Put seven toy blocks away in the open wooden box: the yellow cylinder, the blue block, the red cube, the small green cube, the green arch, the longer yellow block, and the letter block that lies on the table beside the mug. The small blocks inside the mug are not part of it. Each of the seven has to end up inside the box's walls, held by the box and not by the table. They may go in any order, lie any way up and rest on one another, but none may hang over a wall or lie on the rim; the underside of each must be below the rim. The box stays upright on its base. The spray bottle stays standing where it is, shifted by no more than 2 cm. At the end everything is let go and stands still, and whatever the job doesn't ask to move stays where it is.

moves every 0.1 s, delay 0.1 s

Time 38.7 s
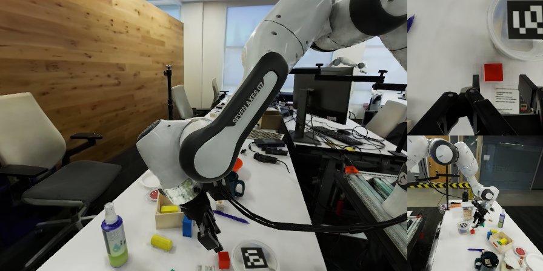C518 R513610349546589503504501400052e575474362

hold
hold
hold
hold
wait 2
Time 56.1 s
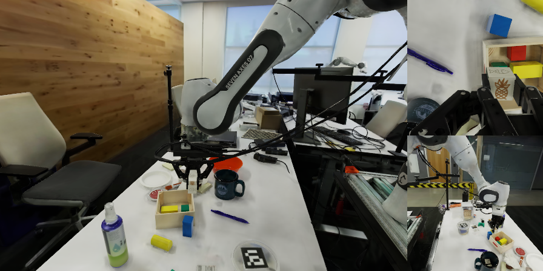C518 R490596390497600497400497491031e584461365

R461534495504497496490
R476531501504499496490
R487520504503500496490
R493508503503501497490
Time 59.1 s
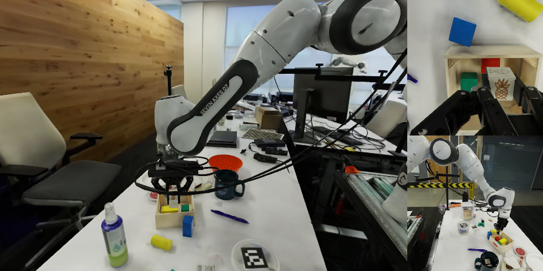C518 R477609388501600500401501487031e573478364

R494530501
R495524501
R495518500
R496510500
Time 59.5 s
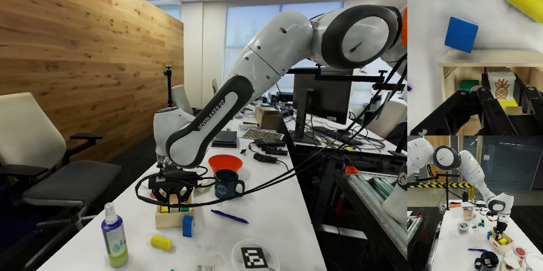C518 R478618388503600500401503487031e571484364

R497504500
R498504499499500503514
R498503499499500503514
R498503499499500503514
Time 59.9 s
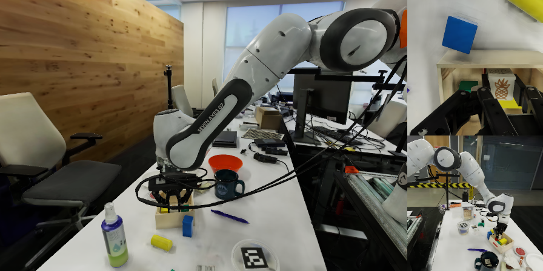C518 R477619388503600501401503487033e571485364

R498503499499500502509
R498503499
R498502499
R498501499
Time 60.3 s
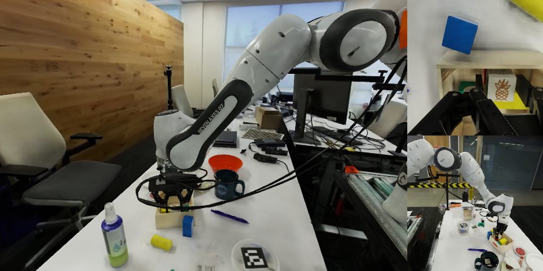C518 R477619388503600501401503487045e571485364

R498501499
R498501499
R498501499
R498501499
R502487498
R508472497
R519457492499503501500
R530444487499505501500
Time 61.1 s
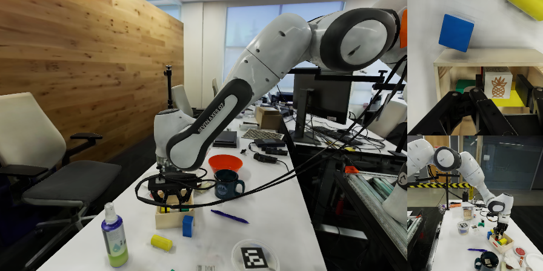C518 R477617389501600501401501487045e571483364

R538447474499514500500
R544456463499521500500
R544470459499523499508
R543482461499523500508
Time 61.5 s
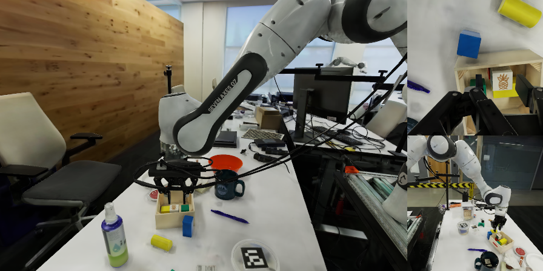C518 R482605383500600501400500500046e576472360

R534489474499517500506
R526493487499511500500
R516501497499506500500
R508509501498504501500
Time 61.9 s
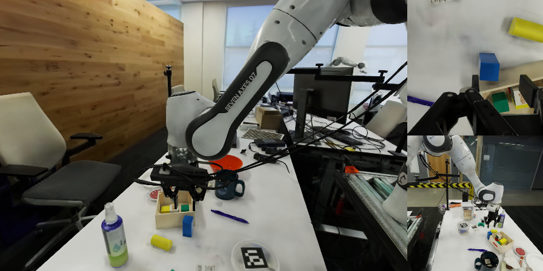C518 R489604374501600501401501514053e580466355

R504512501498503501500
R502514501498503501500
R501511500
R500507500
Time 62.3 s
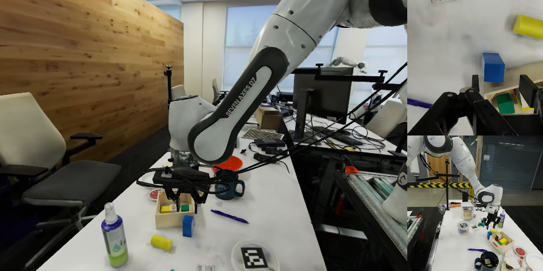C518 R490606375501600501401501516053e579466355

R499502499
R498500499
R498499498
R498499498
R498499498
R498499498
R498499498
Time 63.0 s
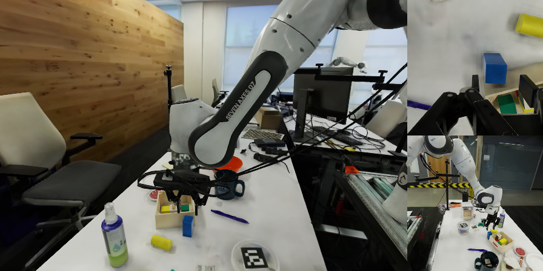C518 R490608375501600502401501516053e579467355

hold
hold
hold
hold
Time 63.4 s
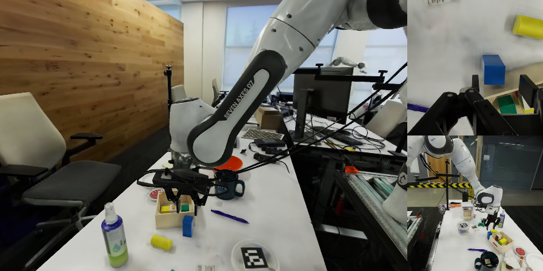C518 R490608375500600500402500518053e579467355

hold
hold
hold
R499506500
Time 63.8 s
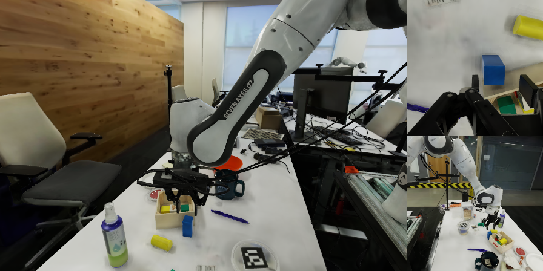C518 R490608375500600500402500518053e579467355

R497512500
R495521500
R494528500
R494530500
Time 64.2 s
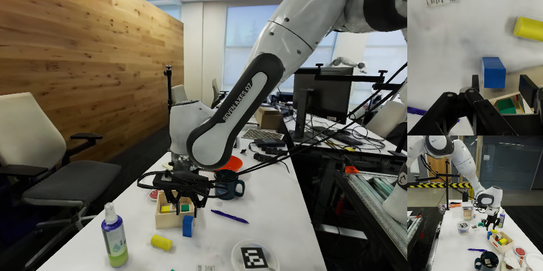C518 R490609374500600499402500518053e578468355

R495530500
R497524501
R498519501
R499511501501499500460
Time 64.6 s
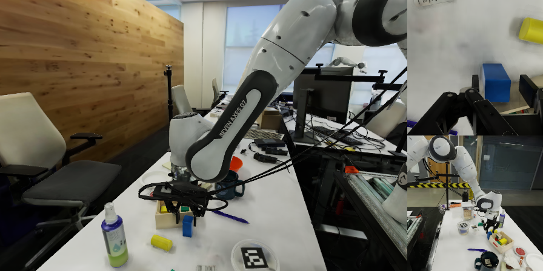C518 R489618374501600499402501518053e575474355

R499505500501499500460
R503489499500499500460
R508475499500499500460
R515458499500500500468
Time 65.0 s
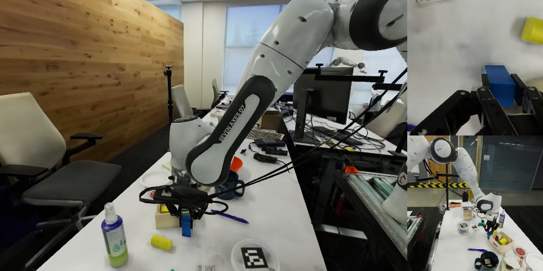C518 R489620374500600500401500517031e575475356

R523443498500500499469
R526433499501500498469
R527428499501500497469
R519441502501499497490
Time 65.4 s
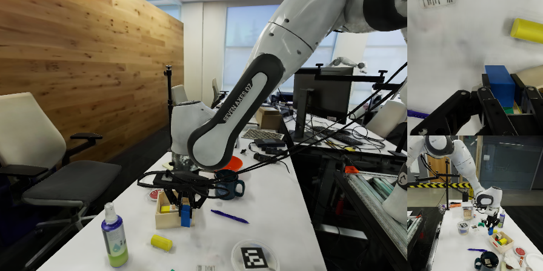C518 R489607374498600498402498518030e579467356

R511456505502498497490
R501474522503494497490
R494487538503490496490
R483495559503485496490
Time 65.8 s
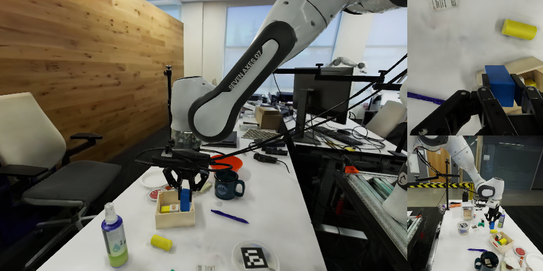C518 R489594374497600497401498516030e584459356

R473499576503481497490
R467512579503480497490
R465524573503481497490
R471528550503486496490
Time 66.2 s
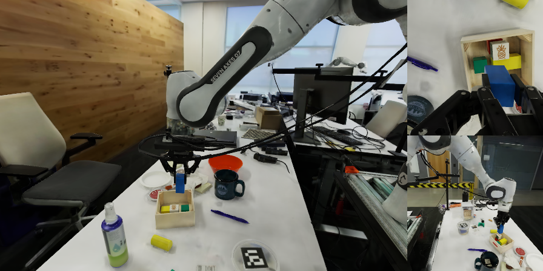C518 R482592396497600498400497498030e581465365

R477528530503490496490
R485520512503494497490
R491510503503496497490
R496503501503497497490
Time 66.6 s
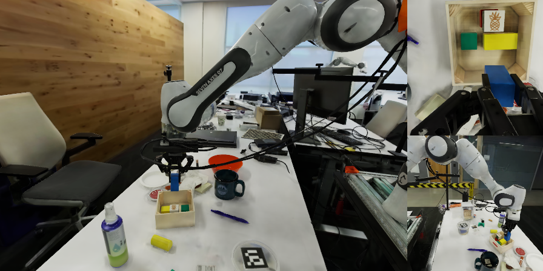C518 R476600406498600498401498489030e575475371

R499499502503498497490
R502498503502498496490
R503499504502499496490
R504500504503499496490
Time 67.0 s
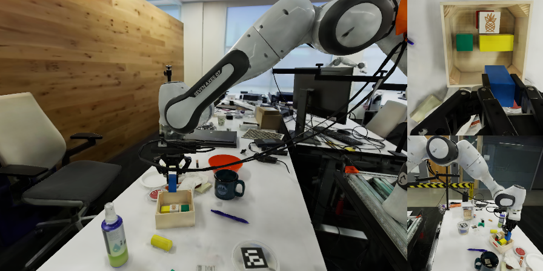C518 R474600405498600498401497488030e575477371

R504501504503499497490
R504501504503499497490
R504501504503499497490
R504501504503499497490
R504501504503499497490
R504501504503499497490
R503501503502499497490
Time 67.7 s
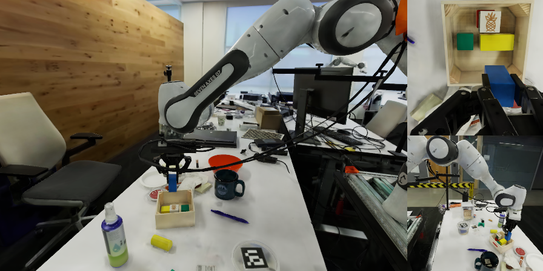C518 R474600405498600498401498487030e575477371

R502500502
hold
hold
hold
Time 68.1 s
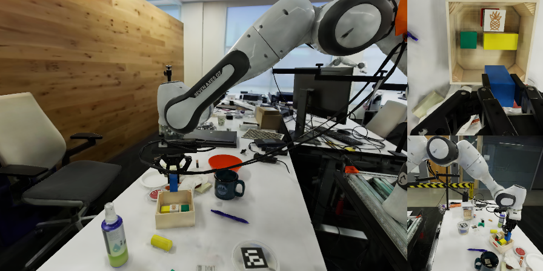C518 R475600406500600499401500486030e575477371

hold
R498508501
R495515501
R492526501
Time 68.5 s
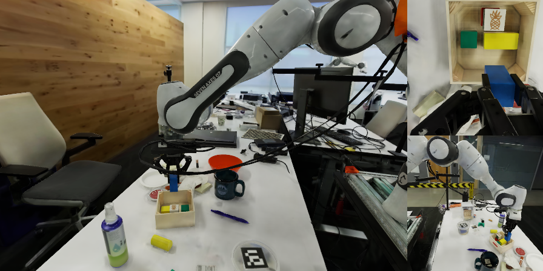C518 R475600406501600499401500486030e574478371

R490534501
R490537501
R490538500
R491535500
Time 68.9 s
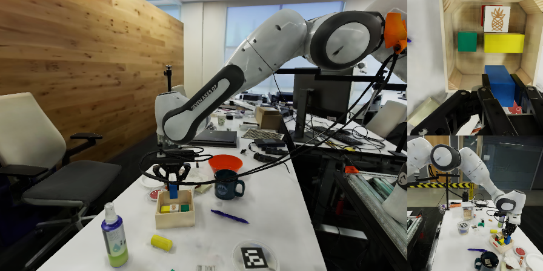C518 R474609406503600500401502486030e572485372

R492532500
R494525500
R495518499500501503490
R496510498500501503490
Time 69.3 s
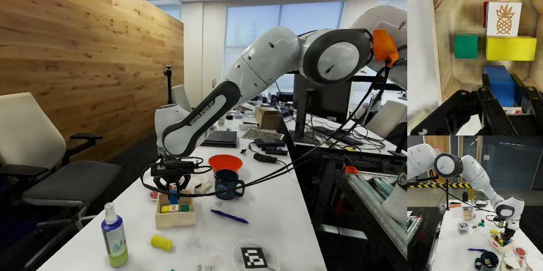C518 R474618406503600500401503486030e570492372

R496504498500501503490
R497504498500501503514
R497504498500501503514
R497504498500501503514
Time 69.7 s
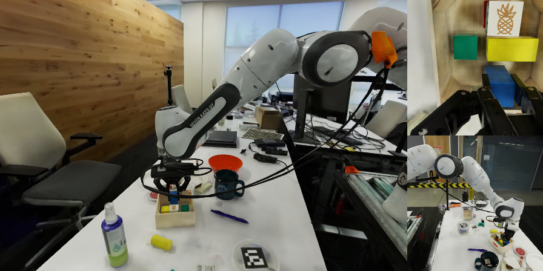C518 R474620406503600500401503486033e570493372

R497504497500501503509
R498503497
R499502497
R500500498
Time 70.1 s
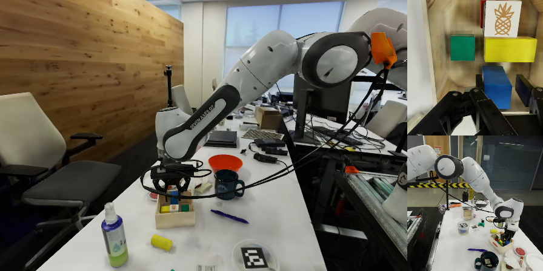C518 R474621406502600501401502487044e570493372

hold
hold
R501500498
R501500498
R505485497
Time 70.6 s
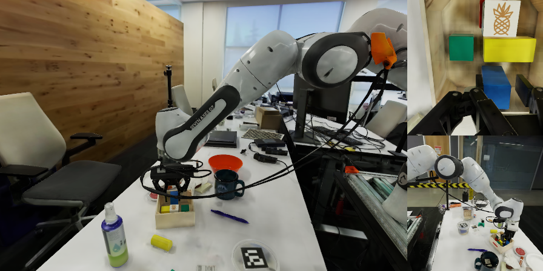C518 R473621406501600501401501487044e570493372

R509470496
R516456490499499500500
R523445485499498500500
R520450467499491499500
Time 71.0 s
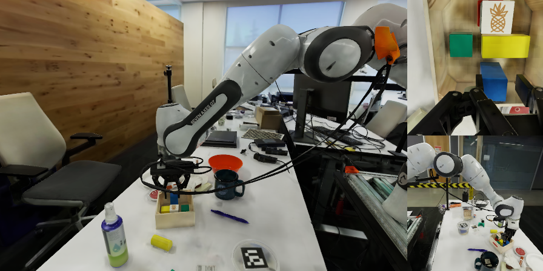C518 R473616406500600501401500487044e571489372

R517460452500484499500
R517475432500476498509
R519486419500470498509
R522492413500467499507
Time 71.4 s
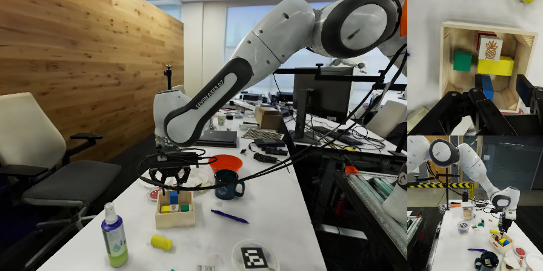C518 R474605392500600500404500473050e574478367

R524493413501466499500
R525492415501466500500
R525490417501466500500
R524490421501466500500
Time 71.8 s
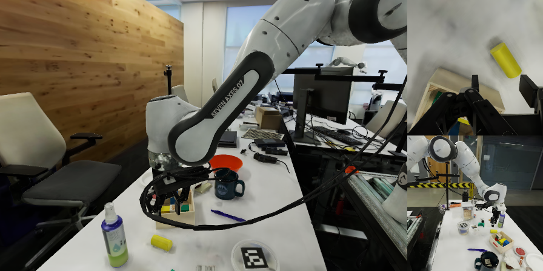C518 R477606364501600500417500444053e575473358

R523491424501467500500
R518501441501473500500
R513511456501478500500
R509515478501485500500
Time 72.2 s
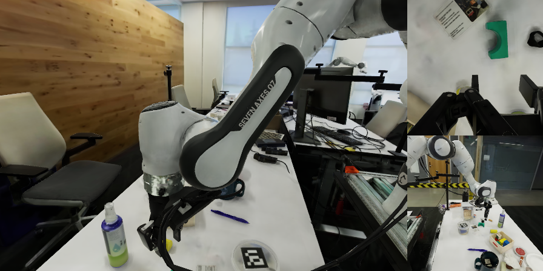C518 R481605339501600500437501422053e577471350

R504517493500491501500
R501513502500494501500
R500508504500496501500
R500503504501497501500
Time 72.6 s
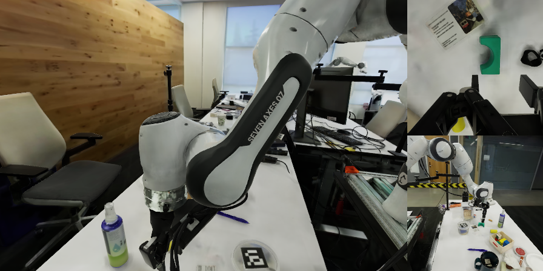C518 R483610335501600500443501418053e576473348

R500500503501497501500
R500500502501497500500
R500500502501497500500
R500500502500497500500
R500500502500497500500
R500500502500497500500
R500500502
R500500502
R500500502
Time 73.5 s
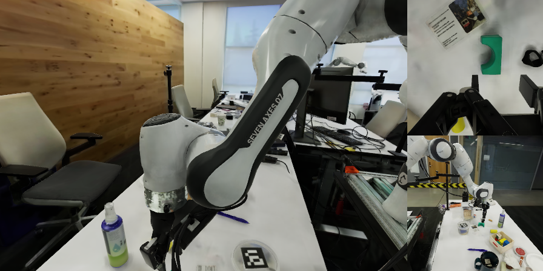C518 R483610335501600500444501417053e576473349

hold
hold
hold
hold
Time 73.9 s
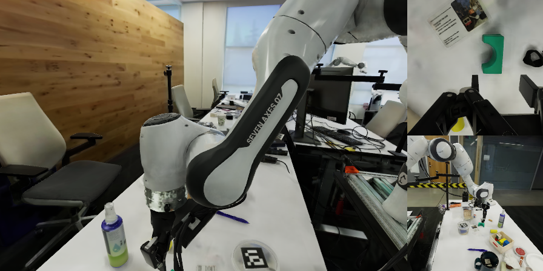C518 R483610335501600500446500416053e576473349

hold
R498507500
R496515500
R494526499501499501500
R491534499
R492539500
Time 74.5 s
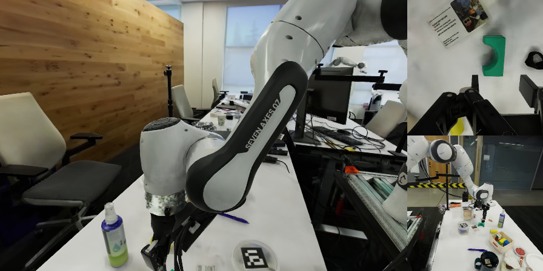C518 R483613335501600500446501416053e575476349

R493539500
R495532500
R496525500
R497514501501500501460
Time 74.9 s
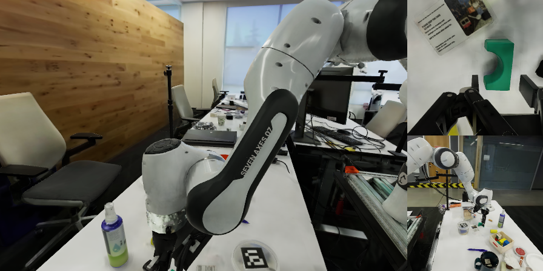C518 R483624335501600500446501416053e572483348

R498506501501500501460
R501486501501500501460
R505470502501500501460
R512451508501498501467
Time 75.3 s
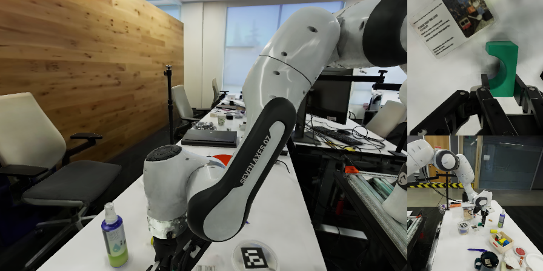C518 R483626335501600500446500416031e572483348

R521436514501496500469
R517429535501490499469
R512428554501484498469
R497445574501478497490
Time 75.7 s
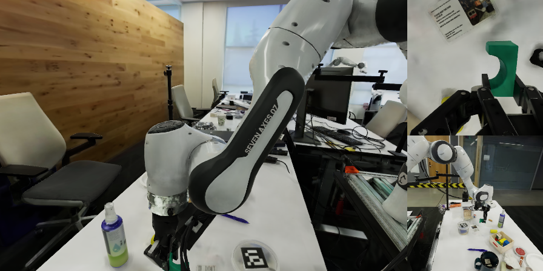C518 R482612340498600500452499412031e575475351

R484463584500474497490
R479481587500471498490
R475493586500470498490
R474501582500470498490
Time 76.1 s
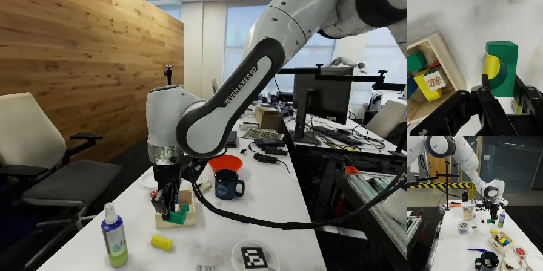C518 R477599366499600501476501403031e578469363

R472505579500470498490
R473515564499475499490
R474524550499480499490
R480527528499487499490
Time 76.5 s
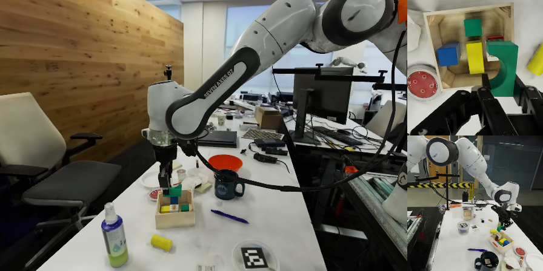C518 R472599390500600501502501400031e576475374

R484527510500492499490
R488518499500496499490
R491509495
R493501496
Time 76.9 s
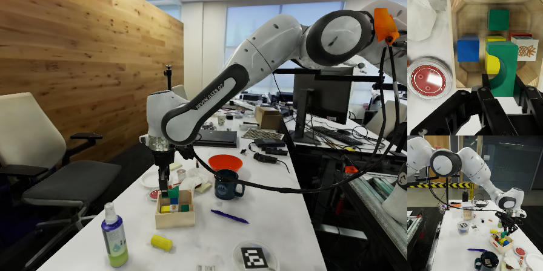C518 R468607397500600500512500401031e573486379

R495498498
R497497498
R498499498
R499500497
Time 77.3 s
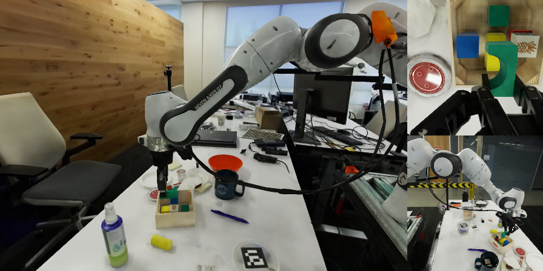C518 R467607397500600500513500401031e573487379

R499500497
R499500497
R499500497
R499500497
R499500497
R498500498
R498500498
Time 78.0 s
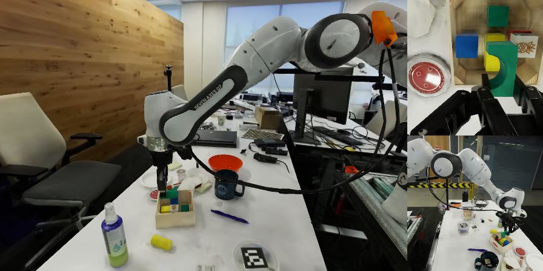C518 R467607397500600500513500401031e573487379

hold
hold
hold
hold
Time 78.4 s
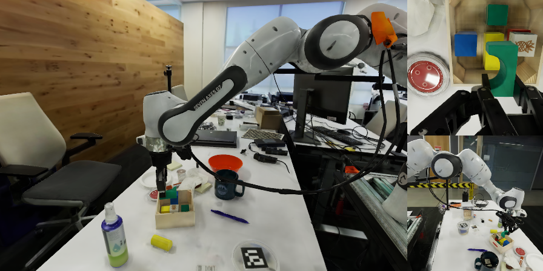C518 R467607396501600500514500401031e572488378

R498505501
R496510502
R495517502
R495522502
R496524502
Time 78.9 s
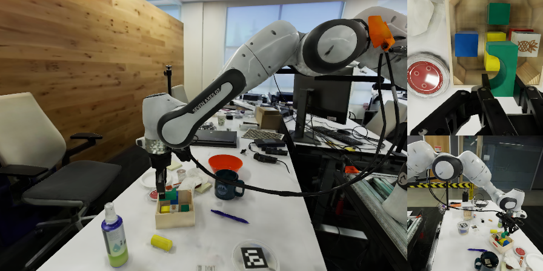C518 R466609397501600500514500401031e572490378

R496525502
R497520501
R498515501
R498508501
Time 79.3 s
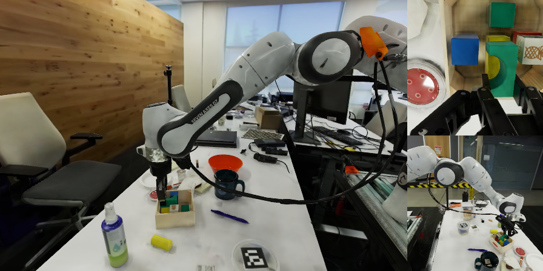C518 R467616397502600500514499401031e570496379

R498503501
R497500502501500503514
R497500502501500503514
R498500501501500502514
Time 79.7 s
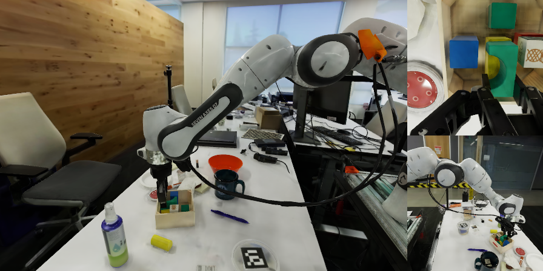C518 R467618397502600500514499401033e570497379

R499500501501500502509
hold
hold
hold
hold
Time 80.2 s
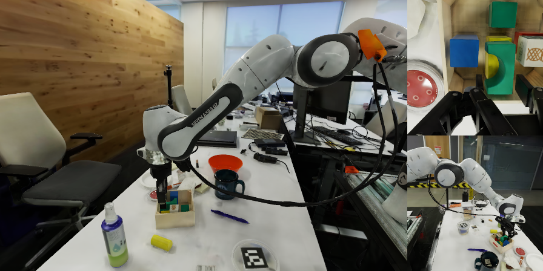C518 R466618397502600500514499401044e570497379

hold
R502501501
R502500501
R506483500
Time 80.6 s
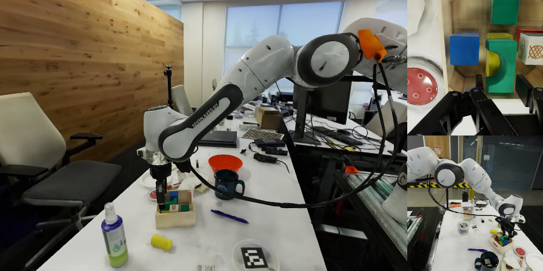C518 R466618397500600500514500401044e570496379

R510466499
R515455495500497500500
R520449491500494500500
R516460477499481502500
